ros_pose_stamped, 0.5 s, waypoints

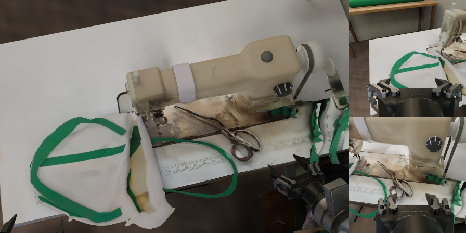R 308 -241 130, 73 13 -67, 16 -99 -2, 66. L 300 332 192, 78 -24 -58, -30 -95 -2, 102. Camera 123 70 1162, 33 -8 -94, -23 -97 0
right_pose: {position: {x: 0.3076, y: -0.2410, z: 0.1302}, orientation: {x: -0.910, y: -0.068, z: -0.406, w: 0.043}}
right_gripper: {position: 0.0664}
left_pose: {position: {x: 0.3002, y: 0.3321, z: 0.1916}, orientation: {x: 0.877, y: -0.141, z: 0.454, w: 0.062}}
left_gripper: {position: 0.1018}

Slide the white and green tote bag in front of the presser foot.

right_pose: {position: {x: 0.3053, y: -0.1727, z: 0.0928}, orientation: {x: -0.960, y: -0.069, z: -0.270, w: 0.021}}
right_gripper: {position: 0.0449}
